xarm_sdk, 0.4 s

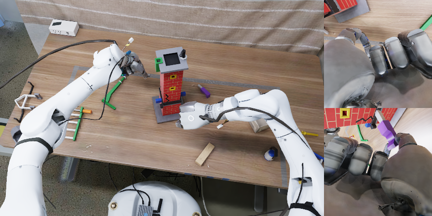R 484 -106 204, 55 11 -83, 12 -99 -5, 16, tips -46 -150 231, -44 -172 231, -20 -143 135, 1 -143 131, 21 -149 124. L 693 83 156, -32 -47 -82, 71 45 -54, 0, tips -57 161 212, -58 167 214, -32 149 122, -11 151 120, 9 156 112. Camera 32 -62 1116, 47 6 -88, 12 -99 0
right.set_servo_cartesian([484.0, -106.2, 204.0, -176.4, -34.2, 4.8])
right.set_gripper_position(142)
right.move_thumb(-45.5, -149.6, 231.4)
right.move_index(-44.5, -172.3, 231.4)
right.move_middle(-20.0, -142.5, 134.5)
right.move_ring(1.0, -143.4, 131.3)
right.move_little(20.7, -148.9, 123.7)
left.set_servo_cartesian([693.1, 82.9, 155.9, -146.8, 11.0, 129.6])
left.set_gripper_position(0)
left.move_thumb(-56.5, 161.5, 212.4)
left.move_index(-58.4, 167.0, 213.7)
left.move_middle(-31.6, 148.8, 122.2)
left.move_ring(-10.8, 150.9, 119.9)
left.move_little(9.0, 156.3, 112.5)

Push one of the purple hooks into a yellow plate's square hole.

right.set_servo_cartesian([505.5, -77.3, 223.9, -175.9, -34.6, 10.3])
right.set_gripper_position(0)
right.move_index(-44.5, -172.2, 231.4)
right.move_middle(-20.0, -142.5, 134.6)
left.set_servo_cartesian([692.9, 82.9, 155.7, -146.8, 11.0, 129.7])
left.move_thumb(-56.8, 160.8, 212.8)
left.move_index(-58.2, 166.5, 213.5)
